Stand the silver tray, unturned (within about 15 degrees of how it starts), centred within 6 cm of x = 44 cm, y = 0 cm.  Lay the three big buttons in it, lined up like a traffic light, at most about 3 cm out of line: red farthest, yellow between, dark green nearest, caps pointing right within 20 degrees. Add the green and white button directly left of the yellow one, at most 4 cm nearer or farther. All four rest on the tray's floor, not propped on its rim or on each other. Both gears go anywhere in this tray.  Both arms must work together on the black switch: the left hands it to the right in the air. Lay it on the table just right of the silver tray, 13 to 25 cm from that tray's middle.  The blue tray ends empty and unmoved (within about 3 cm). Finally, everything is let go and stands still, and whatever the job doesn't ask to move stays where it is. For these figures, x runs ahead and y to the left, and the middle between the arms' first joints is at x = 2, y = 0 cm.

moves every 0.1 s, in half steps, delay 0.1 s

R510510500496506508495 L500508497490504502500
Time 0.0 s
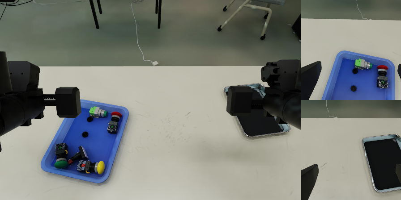C554 R565598324502565576600498499087 L439598323501565576600499499086

R519522499493512515500 L499516496479506505500
R545548498486526532490 L501524492463512507500
R564568497479540547492 L500534490450516509500
R581586497472554557483 L501534487446518506500
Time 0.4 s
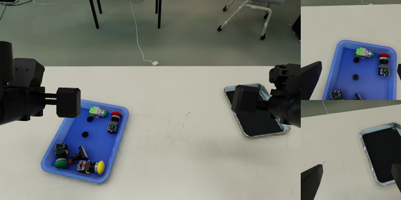C554 R571605324501571571598512486072 L439601322503578563600502494086

R585592496471560560492 L501532487449520504500
R591596494469566556481 L501522492465514503500
R591596494468568555494 L501514494477510502500
R587592495469568549481 L499506498491504501500
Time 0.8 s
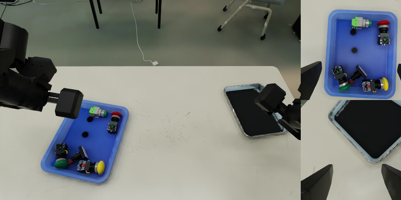C554 R588623322499584554572539442046 L440607319506593536598501482086

R585586496471568542500
R571572496476558532486
R558558498480548524500
R536538499486530515493
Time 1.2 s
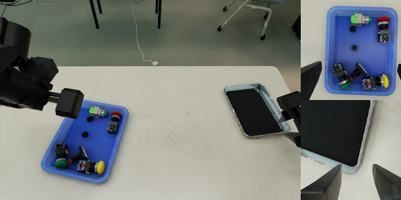C554 R604639321496592538528538412028 L440608319506594533598500480086

R523524498491520511500
R510508500496510505500
R506502501
hold
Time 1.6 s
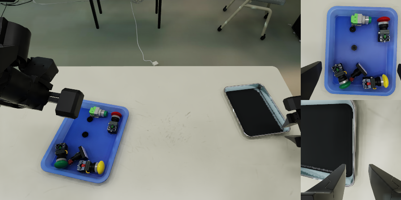C554 R608644320494594533514534407025 L440608319506594533598500480086

hold
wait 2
R499512506 L499506498497490495500
R497528510 L499512496494482492500
R492556520 L496526491488458484491
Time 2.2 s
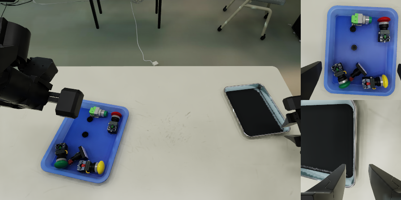C554 R608645321495594533514534407025 L439608319506594533599499484086

R488578528 L498540487483442475491
R492576527 L495552482478420469488
R495562523 L495560479476408466494
R499542516 L494564477473400468487
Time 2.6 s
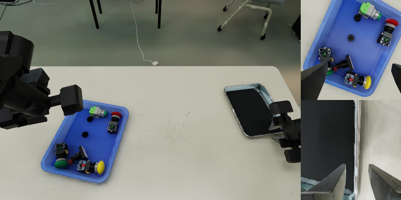C554 R606659326494594533515534407025 L438617316509596525594483529068

R500528510 L494562477472400471500
R499512506 L494562477470400475487
R501504502 L494562477468400476495
L494562477466400480487
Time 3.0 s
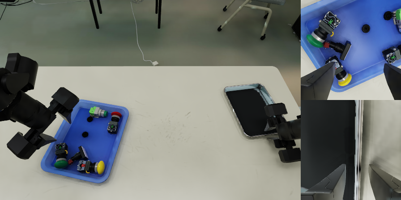C554 R606664327495594533515534407025 L437629311514598514548481585050

L494564477465400481500
L495560479468408486488
L495552482470414489500
L495542486475432493491
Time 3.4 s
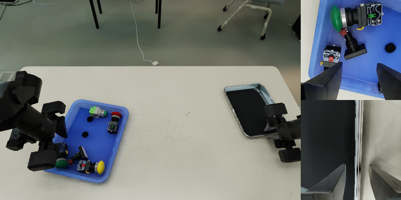C554 R606664327495594533515533407025 L436641307518598503483500598034

L496534488479446495500
L499522491486466498500
L500514493490476500500
L500506497496488501500
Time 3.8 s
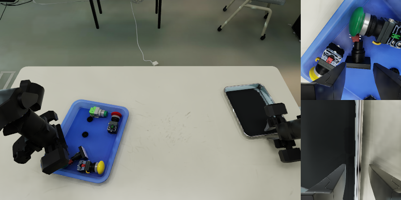C554 R606664327495594533515533407025 L435647305521598498451512586030

hold
hold
hold
R500502500500500500475 L501512502
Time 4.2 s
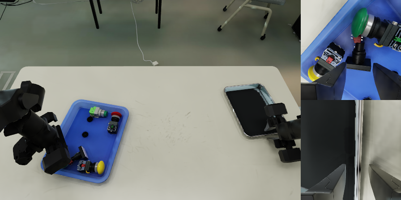C554 R606664327495594533515533407025 L435647304521598497448513584030

R500500500500500500475 L505522504
R500500500500500500488 L511546505
L515562504
L514558502
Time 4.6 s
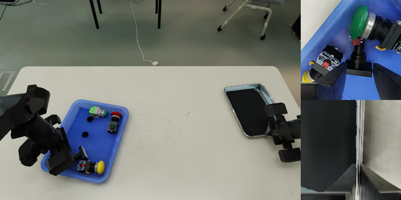C554 R606663328495594533514534407003 L437653305520598497448513585030

L511548502
R493488497 L508534501
R488474496 L504524499
R454478491503502500498 L502512499
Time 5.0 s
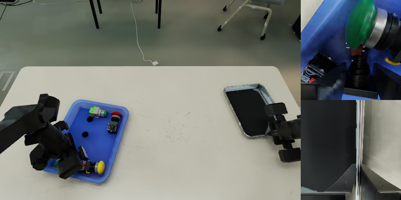C554 R605661327495594533514533407003 L439663305520598497448513585030

R421490485
R403500480500504500498
R402500479
R403498480501504502498
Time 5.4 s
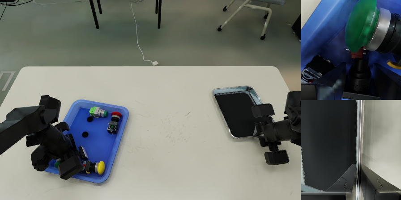C554 R590660324495594533513533407002 L439663305520598497448513585030

R405500479
R405500479501504502498
R403500478
R402500479500504503498
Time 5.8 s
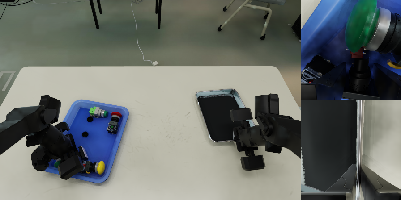C554 R571660320496594533511533406002 L439663305520598497448513585030

R403500480
R405498479
R405498479500504500498
R402498479
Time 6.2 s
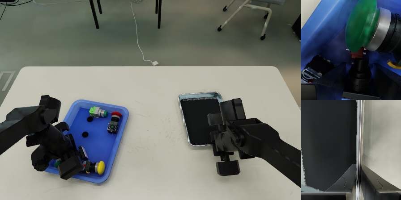C554 R552660316497594533509533406002 L439663305520598497448513585030

R402498479501504502498
R403498480501504502498
R402500479
R403500478500504503498
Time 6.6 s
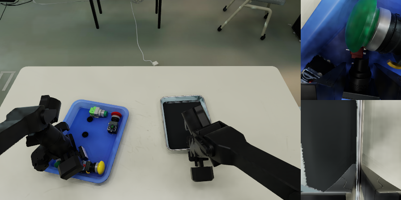C554 R533660312498594533507534406002 L439663305520598497448513585030

R403498478
R416504481
R428508485501504502498
R460516492
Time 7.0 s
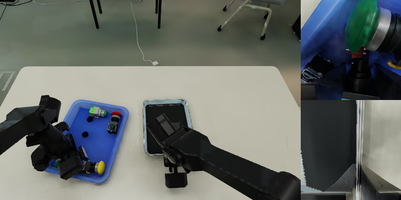C554 R515661308498594534505534406002 L439663305520598497448513585030

R484518499
R501512502
R500504500
hold
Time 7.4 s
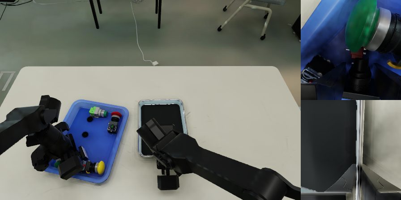C554 R511663308498594534504534406002 L439663305520598497448513585030

hold
hold
R502500499499500498516 L500500500500500497470
R500500500500500500516 L502500499500500497470
R500500500500500500514 L502500499500500500480
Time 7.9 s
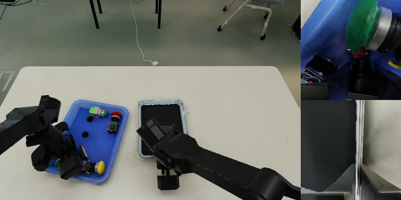C554 R511663307499594534504534406013 L439663305521598497448514584020

L500500500500500500481
L500500500500500500481
hold
hold
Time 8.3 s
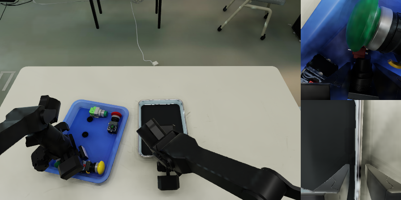C554 R512664307499594534504534406017 L439663305521598497448514584019

R501486494 L503486500
R502472489 L506472505
R503436476500500503500 L511438509
R503408466501502504500 L516410506501502502490
R506404467504510529515 L559420505507524500490
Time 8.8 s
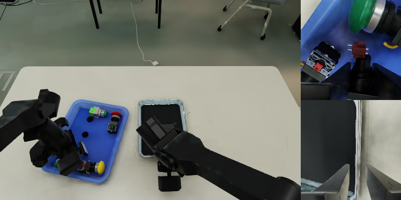C554 R512655305498594534504534406017 L441655306521598498448513585019

R509414471505518553515 L600446500510544500490
R511428480503520567521 L625470497513556501490
R509434481501520568512 L627478496514560500490
R510444486499518562518 L627484496516562501490
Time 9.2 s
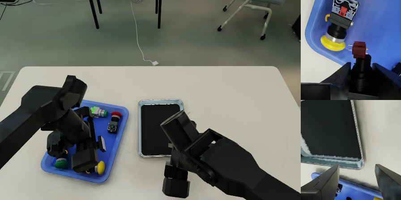C554 R513638300471587539480534408045 L461645306521598498476508597019

R507450485497514558508 L630484497516562501490
R506464491497510541510 L623484497514558502490
R503476493497506527500 L620486496513556501490
R502490496500502510500 L598486500510544500490
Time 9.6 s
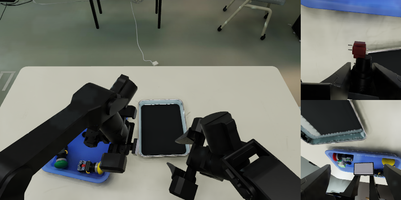C554 R515629298447573542460522411060 L486642305519598499517498598019

L579490498508538501490
L552494500506524501490
L533496499503516500490
L514498500503506500490
